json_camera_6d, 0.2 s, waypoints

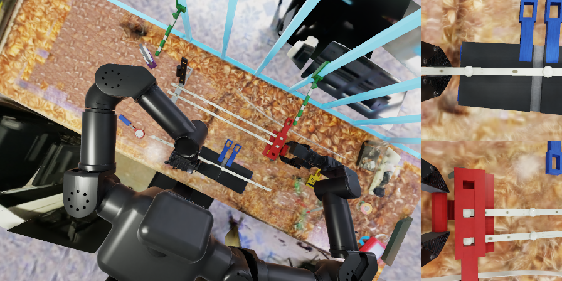R 354 49 983, -32 -17 93, 45 -89 -1, 56. L -86 64 921, 0 -3 100, -42 91 2, 11. Camera 996, 0 2 -100
{"right": {"position": [0.354, 0.049, 0.983], "rotation": [-0.834, -0.418, -0.360, 0.453, -0.892, -0.012], "gripper": 0.056}, "left": {"position": [-0.086, 0.064, 0.921], "rotation": [0.908, 0.419, 0.014, -0.419, 0.908, 0.021], "gripper": 0.011}}

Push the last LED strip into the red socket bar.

{"right": {"position": [0.354, 0.049, 0.983], "rotation": [-0.834, -0.417, -0.360, 0.451, -0.892, -0.013], "gripper": 0.014}, "left": {"position": [-0.086, 0.051, 0.919], "rotation": [0.906, 0.423, 0.015, -0.423, 0.906, 0.015], "gripper": 0.000}}
